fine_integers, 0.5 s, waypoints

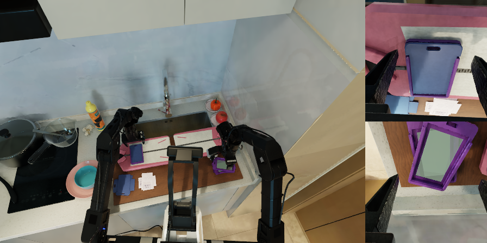R 353 -207 109, 1 0 -100, 99 14 1, 86. L 438 263 67, -2 0 -100, 23 -97 0, 77. Camera -104 2 1071, 57 1 -82, 4 -100 1
35281,-20706,10873,20562,23721,130,8559,43832,26274,6668,31191,3691,-330,7717

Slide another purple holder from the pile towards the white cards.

35231,-21672,8821,23415,20904,122,8594,34240,22034,8177,31286,2682,-182,6974
